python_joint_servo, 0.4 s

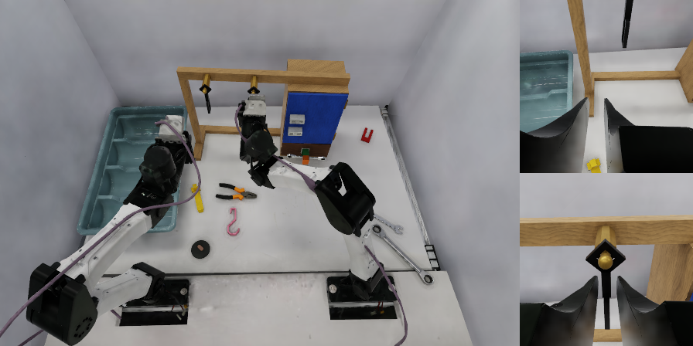R joints 46 118 82 63 47 -19, 479 7 317, 95 -6 31, -6 -100 -1, 20. L joints -26 62 43 15 -20 -1, 365 200 287, 99 -9 -6, -9 -100 0, 17. Camera -167 10 942, 53 -2 -85, -2 -100 1
right.servo_j([0.810, 2.066, 1.434, 1.094, 0.814, -0.333])
right.gripper.move(0.020)
left.servo_j([-0.448, 1.075, 0.743, 0.265, -0.350, -0.015])
left.gripper.move(0.017)

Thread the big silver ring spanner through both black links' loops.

right.servo_j([0.859, 2.008, 1.302, 1.163, 0.870, -0.359])
